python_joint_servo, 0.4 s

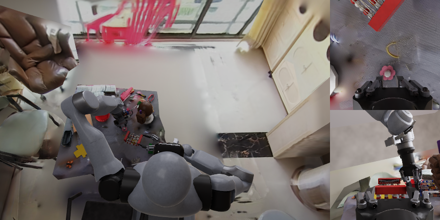R joints -37 55 -41 100 47 12 -23, 335 181 136, 21 98 5, 96 -19 -20, 71. L joints 118 60 -37 -92 -9 -23 24, 456 335 42, 0 1 -100, -52 85 1, 28. Camera -130 -1 1291, 52 3 -86, 8 -100 1
right.servo_j([-0.647, 0.960, -0.714, 1.741, 0.821, 0.214, -0.410])
right.gripper.move(0.071)
left.servo_j([2.061, 1.041, -0.637, -1.612, -0.149, -0.399, 0.419])
left.gripper.move(0.028)

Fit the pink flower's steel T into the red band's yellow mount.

right.servo_j([-0.675, 0.974, -0.699, 1.723, 0.933, 0.207, -0.434])
right.gripper.move(0.054)
left.servo_j([2.092, 1.046, -0.647, -1.601, -0.145, -0.392, 0.405])
